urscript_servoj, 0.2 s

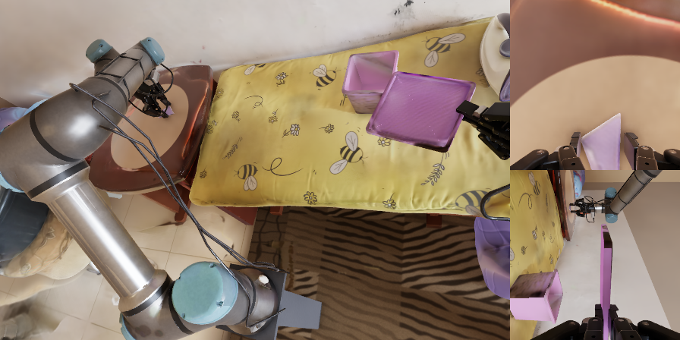R joints 93 -60 152 -271 -41 90, 360 -46 194, 62 79 -1, 1 0 100, 9. L joints 119 -49 73 -114 -90 -71, 577 872 12, -1 0 -100, -98 -18 1, 51. Camera 6 2 729, 36 48 -80, 21 -88 -44
servoj([1.6229, -1.0536, 2.6478, -4.7261, -0.7164, 1.5705]) # right
rq_move(229) # right
servoj([2.0777, -0.8534, 1.2819, -1.9930, -1.5722, -1.2438]) # left
rq_move(108) # left

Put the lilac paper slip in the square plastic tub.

rq_move(254) # right
servoj([2.0777, -0.8545, 1.2848, -1.9972, -1.5722, -1.2441]) # left
